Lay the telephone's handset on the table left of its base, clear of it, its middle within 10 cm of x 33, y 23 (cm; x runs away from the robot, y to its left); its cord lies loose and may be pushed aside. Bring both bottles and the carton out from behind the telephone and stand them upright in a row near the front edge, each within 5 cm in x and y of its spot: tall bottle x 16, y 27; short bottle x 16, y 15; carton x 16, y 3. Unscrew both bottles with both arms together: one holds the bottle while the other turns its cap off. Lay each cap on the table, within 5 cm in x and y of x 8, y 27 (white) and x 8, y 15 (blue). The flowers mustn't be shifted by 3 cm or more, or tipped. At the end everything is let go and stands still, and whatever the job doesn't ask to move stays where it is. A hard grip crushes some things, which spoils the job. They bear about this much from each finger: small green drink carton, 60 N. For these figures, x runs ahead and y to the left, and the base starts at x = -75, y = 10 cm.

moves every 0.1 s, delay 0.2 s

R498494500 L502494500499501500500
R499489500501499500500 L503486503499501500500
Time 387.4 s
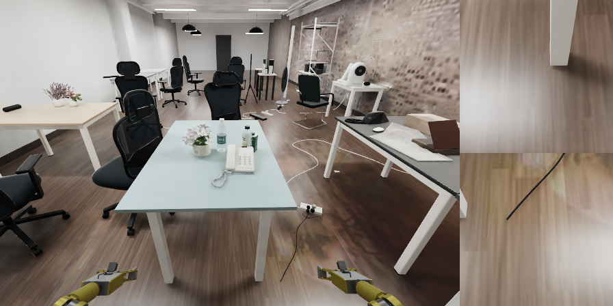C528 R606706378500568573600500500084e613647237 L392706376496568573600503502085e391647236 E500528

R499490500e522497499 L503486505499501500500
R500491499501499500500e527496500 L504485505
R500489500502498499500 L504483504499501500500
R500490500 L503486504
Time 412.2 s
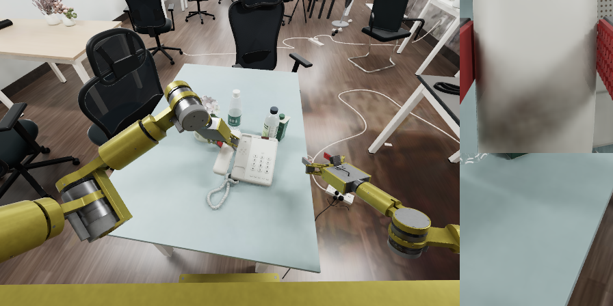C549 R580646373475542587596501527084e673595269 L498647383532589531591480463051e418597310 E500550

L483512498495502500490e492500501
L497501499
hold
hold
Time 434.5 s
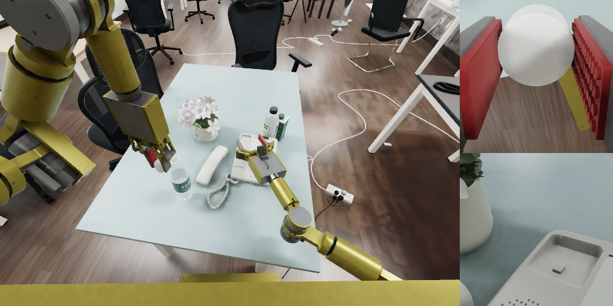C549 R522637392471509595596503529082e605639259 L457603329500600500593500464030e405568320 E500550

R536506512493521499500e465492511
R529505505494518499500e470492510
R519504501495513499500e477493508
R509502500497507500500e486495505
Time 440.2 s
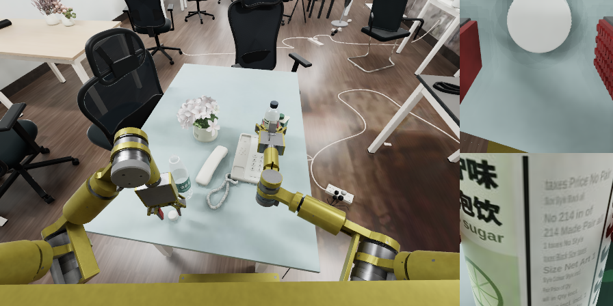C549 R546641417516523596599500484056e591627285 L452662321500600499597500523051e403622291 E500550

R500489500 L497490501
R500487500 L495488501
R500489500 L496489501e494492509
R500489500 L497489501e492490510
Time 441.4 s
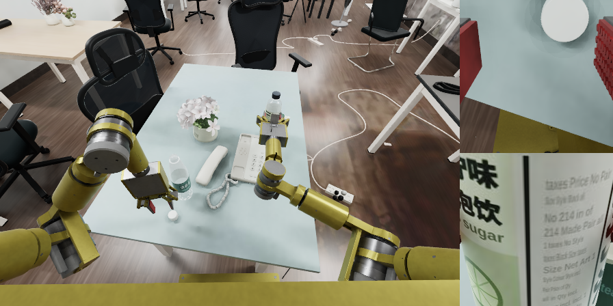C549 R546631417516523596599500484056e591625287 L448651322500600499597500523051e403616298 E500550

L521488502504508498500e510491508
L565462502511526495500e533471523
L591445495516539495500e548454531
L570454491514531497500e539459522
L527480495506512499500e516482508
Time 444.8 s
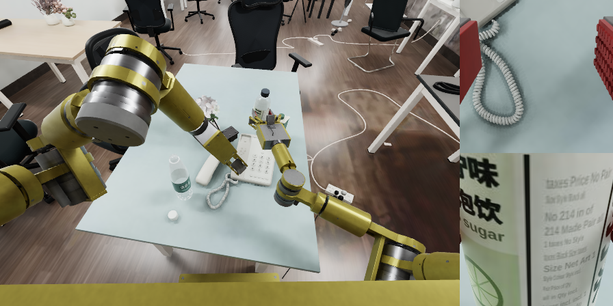C549 R531625414482509598598503518056e608628284 L505607334535590528562500422051e416573319 E500550

R465507453502475498490e541498487
R467512444500475497490e540495487
R470517436499475496490e539493487
R475520431498475496490e537491487
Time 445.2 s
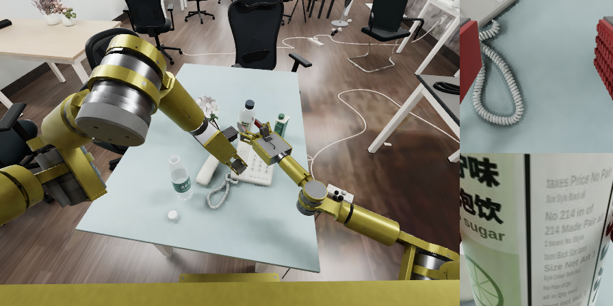C549 R515626396446505584584500554056e625628279 L505607334535590528562500422051e416573319 E500550

R481522429497476495490e534490488
R488523430496479494490e531489489
R493521433495481494490e527489490
R497519439495483495490e523489492
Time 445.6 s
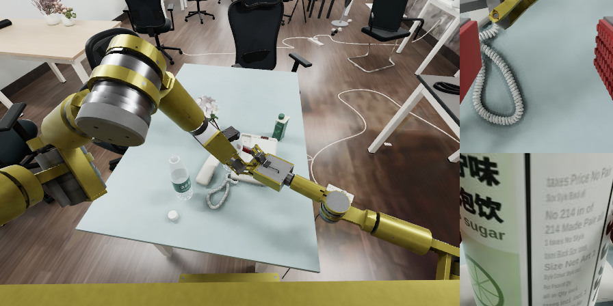C549 R503634364419512558558497582056e640625274 L505607334535590528562500422051e416573319 E500550

R500516450496487496490e516493491
R502512466498491497490e511496493
R502506481498495498490e507497497
R501503493e502498499
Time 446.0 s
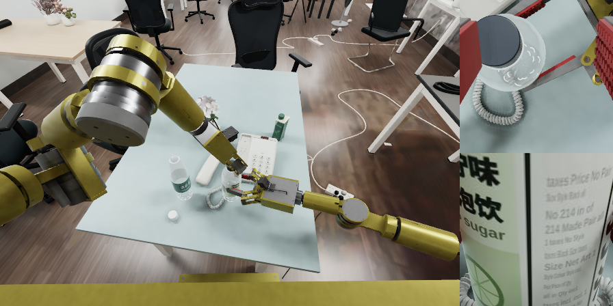C549 R502641340409521536537499593056e649620271 L505607334535590528562500422051e416573319 E500550

hold
hold
hold
hold
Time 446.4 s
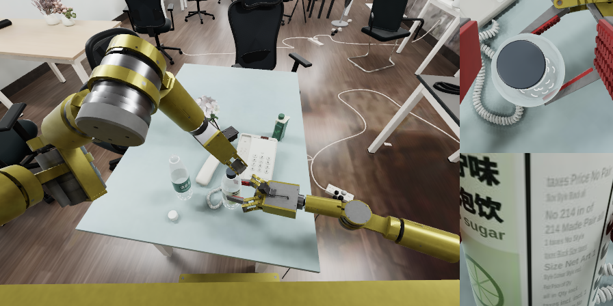C549 R502643336408523533534501594056e650620270 L505607334535590528562500422051e416573319 E500550

R500505500e494510488 L495501501498503503500
R500509500e489516481 L490503503497505506500
R497507501500500501490 L489504504497505506500e509506497
R493505502 L489504503496506506500e511508496
R490502502 L491505500495506506500
R489500502 L490505502496505506500
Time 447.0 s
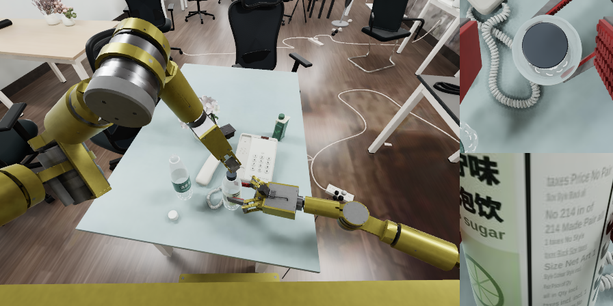C549 R502647336408523533534500594056e647625265 L501608336529593522556503417051e417572319 E500550

R489500501 L489505503497505506500
R488499502 L489505503497506507500e508499498
R488499502 L490505502497506507500e510499498
R488499501 L492506501496505506500
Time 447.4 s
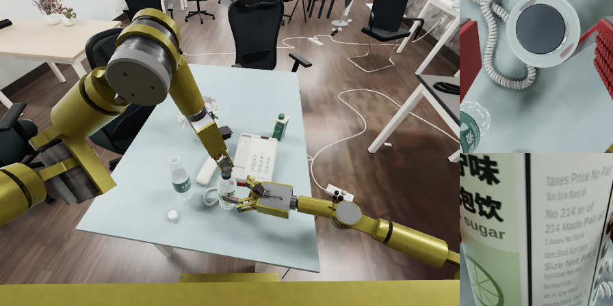C549 R498647337408523533534500594056e643625268 L496611337521597514548503412051e419571318 E500550

R488500502e489505502 L490507503496505506500
R488499502e487506500 L491507502496506506500
R488499502 L492508502497506507500
R488499502 L492509502497506507500e512499497
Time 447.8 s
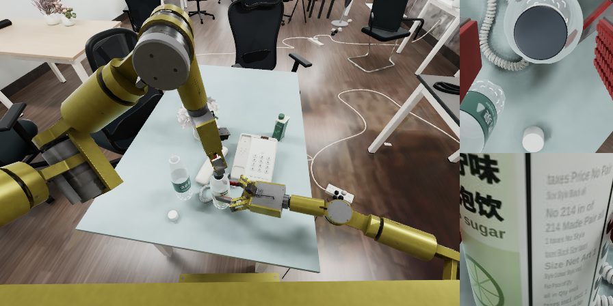C549 R492647338408523533533500594056e640626271 L492614338512599507539502408051e422569318 E500550

R493500501 L494510501496506507500e514500496
R498502500e492509489 L497511499496505506500
Re492510486 L499510499498503503500
L500510500
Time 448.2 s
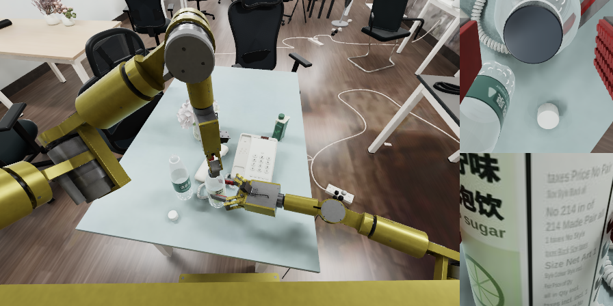C549 R489647339408523533534500594056e637627273 L489618338502600501530500405051e426568317 E500550

L500511500
L500511500
Re495505492 L499507500e503510497
Re494506491 L500503499e504508497
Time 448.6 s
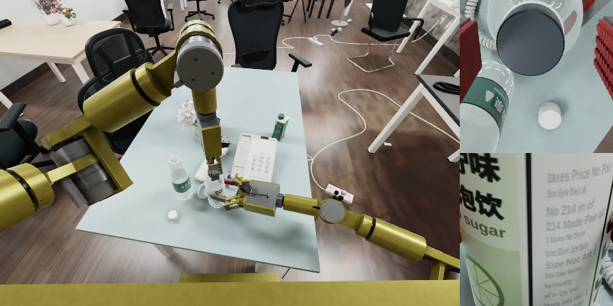C549 R489647339408523533534500594056e635629270 L489622338500600500529500404051e427569317 E500550

L501502498500500500460
L500501500500500500460
L500500500500500500462
L500500500500500500471
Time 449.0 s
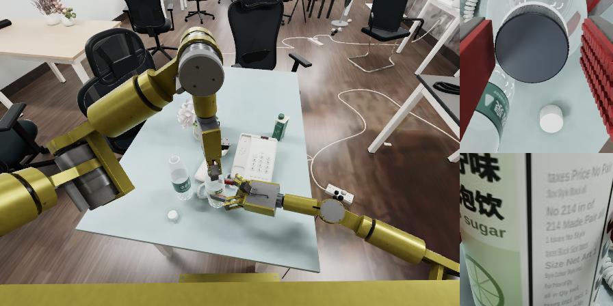C549 R489647339408523533534500594056e634630268 L489624339500600500529500404034e428572316 E500550

L500500500500500500471
L500500500500500500471
L500500500500485500490
L500499500500470500490
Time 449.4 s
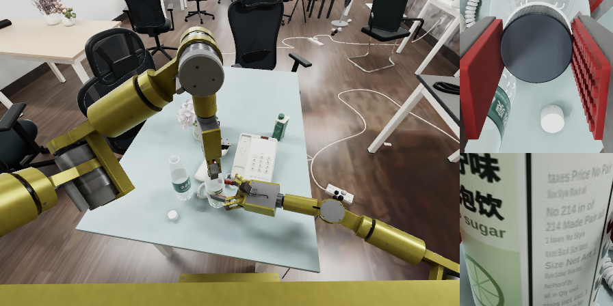C549 R489647339408523533534500594056e633630268 L489624339500600500529500404030e428572316 E500550

L501500499500461500490
L501500499500454500490
L501500499499453500490
Re496503494 L501500499499453500490e500499500
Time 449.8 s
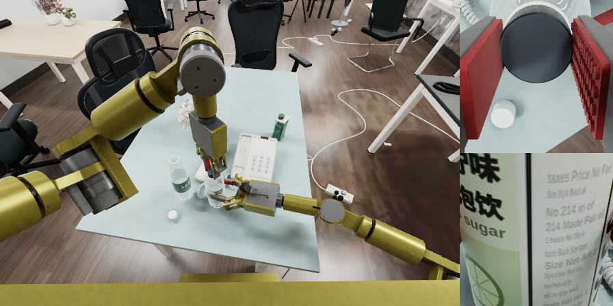C549 R489647339408523533534500594056e633631268 L489624338500600501573501431030e429574315 E500550

Re496504494 L500499500500453500490
L500499501500453500490
L500498500500467500490
L500497500500480500490
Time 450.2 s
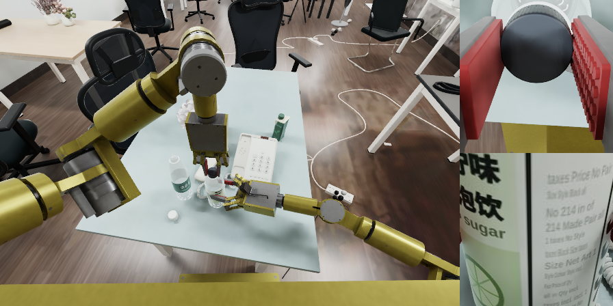C549 R489647339408523533534500594056e632631267 L489623338500600500600500501030e431575314 E500550

L500496500500482500490
L500495500500482500490
L500493500500481500490
L500492500500482500490
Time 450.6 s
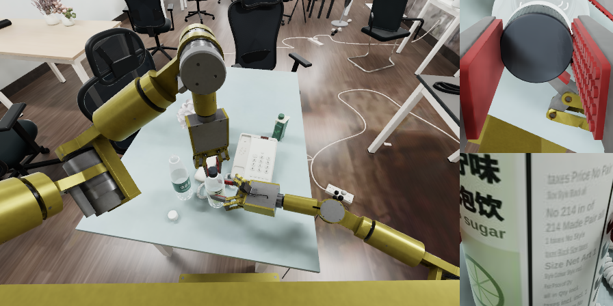C549 R489647338408523533534500594056e632631267 L489622338500600500593500537030e431574314 E500550

L500490501500482500490
L500489501500482500490
R500499500501500500528 L500490500500491500490
R500499500501500500528 L500491500
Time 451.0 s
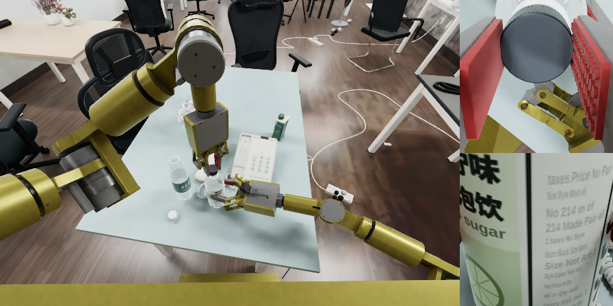C549 R489647338408523533534500594056e632631267 L489619337500600499578501562030e430571315 E500550

R500500500500500500526 L497494498501508500490
R500500500500500500510 L495498495501515500490
R505497498 L494500494500517500490
R509493497501500501500 L494500493500517500490
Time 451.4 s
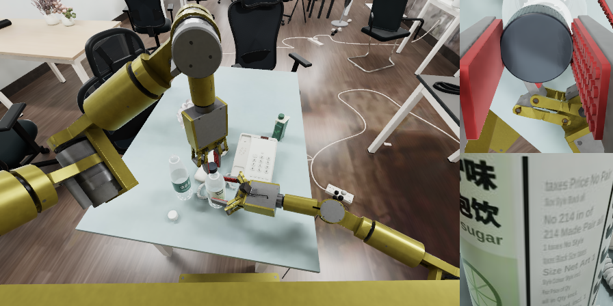C549 R489647339408523533534500594082e632632266 L489616337500600499580500559030e430569316 E500550

R506496498e503501492 L496500496500509500490
R507496497 L496500497500509500490e494497502
R509493496500500501500 L495499495500515500490e493498503
R506496498 L496499497500509500490
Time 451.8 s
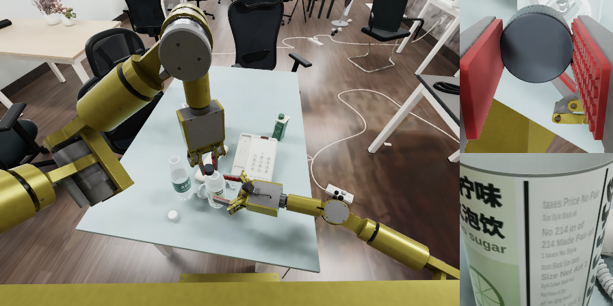C549 R491644338408521533534500594082e634632264 L486616334500600499591500541030e427569316 E500550

R506496498 L497500497500508500490
R508494497 L496500495500512500490
R507496497500500501500 L496499496500511500490
R508495497e504501491 L495496495500513500490
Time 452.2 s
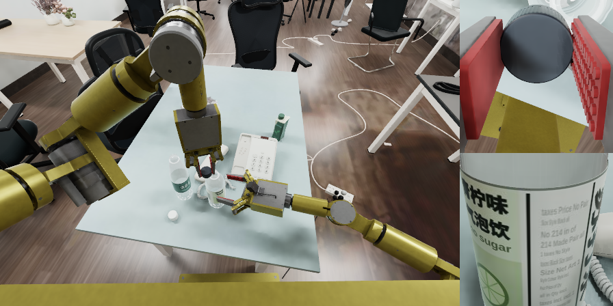C549 R494641337408520533534500594082e636631263 L485616332500600499597500525030e425570317 E500550

R510493496500500501500 L493493492501516500490
R506496498 L496496496501509500490
R506496498 L496496496500509500490
R510493496501500501500 L493493492500516500490
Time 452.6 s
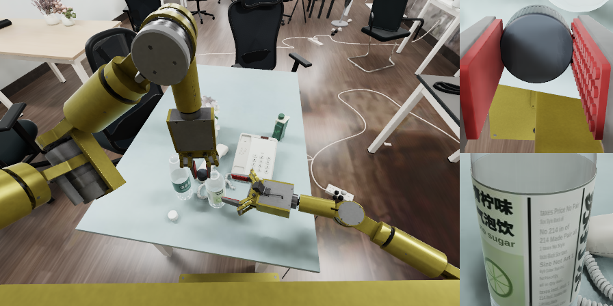C549 R497639335408518533534500594082e639631260 L482614330500600499600500505030e423570318 E500550

R506496497 L496495496500509500490
R506497498 L496495496500509500490e502502499
R510493497500500501500 L494493493500516500490e500502500
R506496497 L497496495500509500490
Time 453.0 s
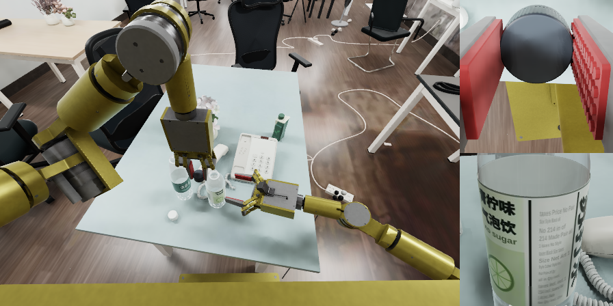C549 R500637334407517533534499594082e641630257 L480612328500600500599500487030e422569318 E500550

hold
Re503497503
Re503497503
hold
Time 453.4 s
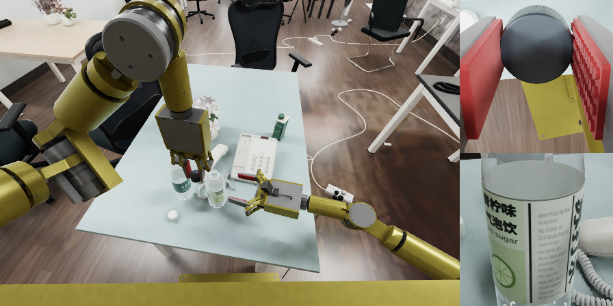C549 R502636334407517534534500594082e642630256 L479611326499600500597501477030e422569318 E500550

hold
hold
R510507519500502497500e501497506
R539522568500509491500e502492520
R579528622499518486500e504485534
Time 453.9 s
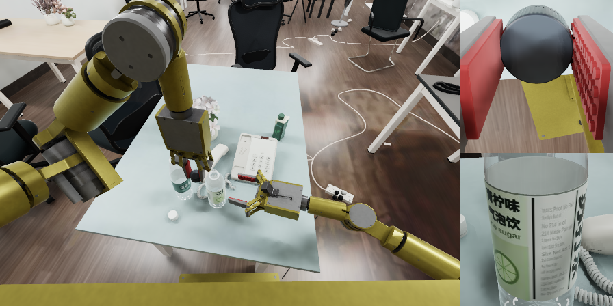C549 R503637335407518534534500594082e643629258 L479611326499600500597501477030e422569318 E500550

R615515650496525486500e504478543
R573501588497516493500e502486525
R576487577497517497500e502485523
R604484592493523499500e502480528
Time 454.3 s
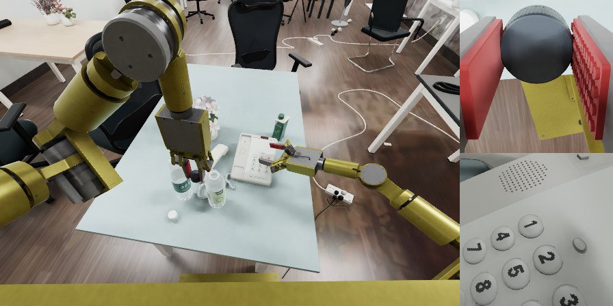C549 R536646382424535555557496582082e644623270 L479611326499600500597501477030e422569318 E500550

R581480566496517500500e502484521
R530489524499506500500e500493509
R504496504
hold
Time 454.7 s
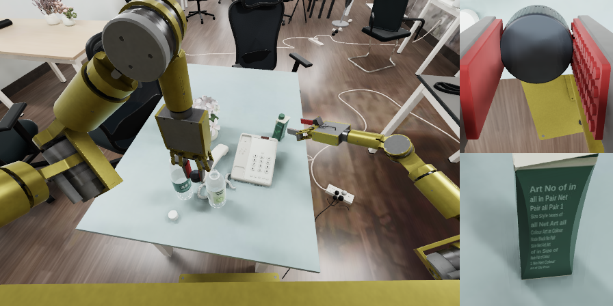C549 R568640411439540569575499566082e645617279 L479611326499600500597501477030e422569318 E500550

hold
hold
L501506501500499500490e500506499
L501523501500495500490e501522496
L501544500500490500490e501542490
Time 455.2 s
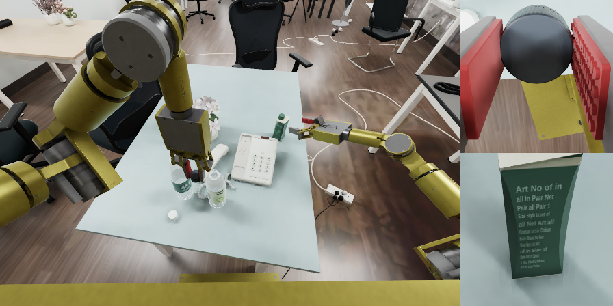C549 R570640412440540569575499566082e645617279 L479611326499600500597501477030e422571317 E500550

L501559495500488500490e502556483
L502566488499486500490e503562475
L503564481499486500490e504560469
L502556477499488500490e504553467
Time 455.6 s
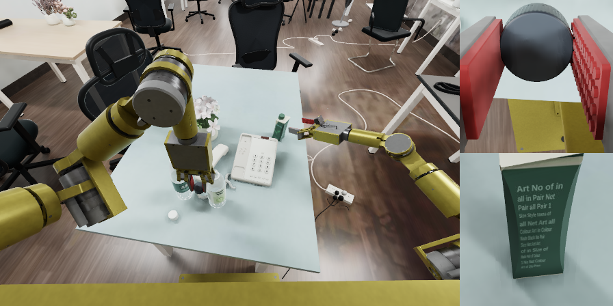C549 R570640412440540569575499566082e645617279 L479631326499600501600501493030e423588312 E500550

L502543478499490500490e503541471
L502525485499494500490e502524481
L501509493e501509492
L500502498
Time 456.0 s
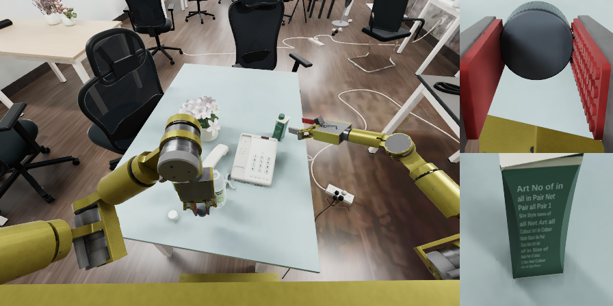C549 R569640412440540569575499566082e645617279 L480652318499600500599501511030e424608301 E500550

hold
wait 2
R498503504500499500494 L500500500500500500504
R496506507501498501494
R494507508501498501493
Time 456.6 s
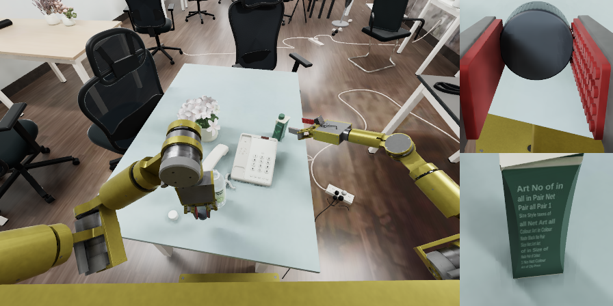C549 R569640412440540569575499566082e645617279 L480653317499600500599501512030e424610299 E500550

R494506508500498501500
R493504508500498501500 L500505500
R492505509501498501500 L500510500
R492505508501497501500 L500511500e492502501
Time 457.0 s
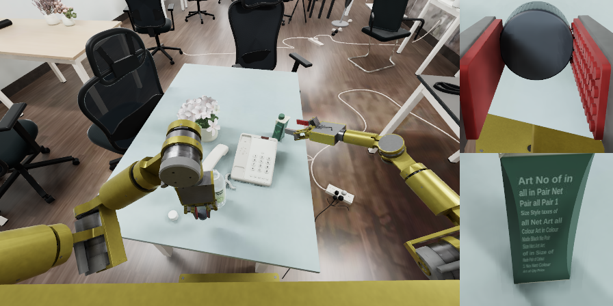C549 R566645415437540567573500569075e640618282 L480654317499600500599501512030e424610299 E500550

R492504508 L500511499e492502500
R492503508500498501500 L499512500
R492503508501497500500 L500512500
R492504508501498501500 L499512500
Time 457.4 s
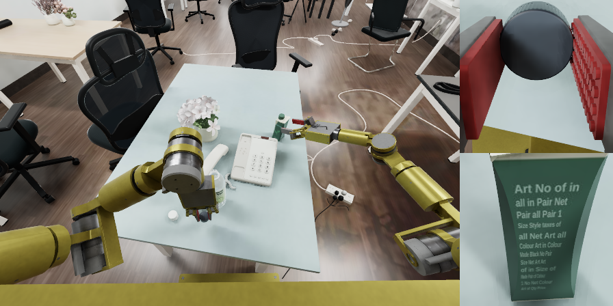C549 R563647418434539565570500571075e635617286 L481658317500600500599500512030e422612299 E500550

R491503508500498501500 L499512500
R491503508500498501500 L500512500
R492503508501498501500 L500511499e500509491
R493502506 L499508499e502508491
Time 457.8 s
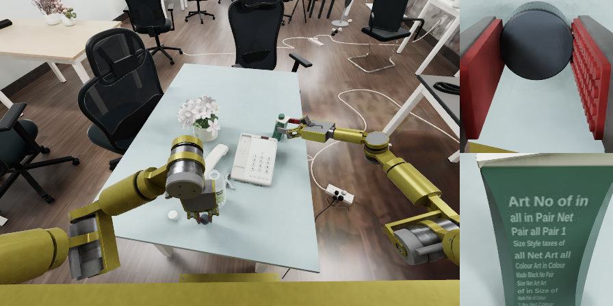C549 R560649421432538563568500574075e631616290 L481663317500600500599500512030e420614297 E500550

R495501504 L500505499
R498500502500500500494 L500502500500500500522
R500499500500500500494 L500500500500500500522
R500500500500500500488 L500500500500500500517
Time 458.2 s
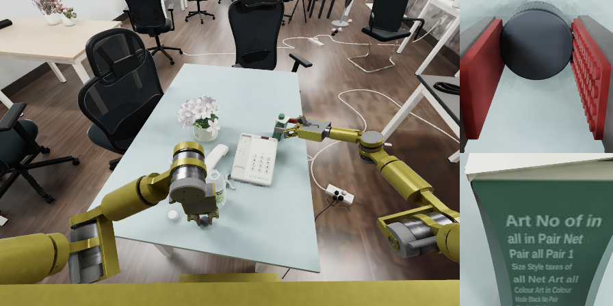C549 R557650423431537562566500575075e627615293 L480666317499600500599501512030e420616295 E500550

R500500500500500500488
R500500500500500500488
R500500500500500500488
R500499500500500500488
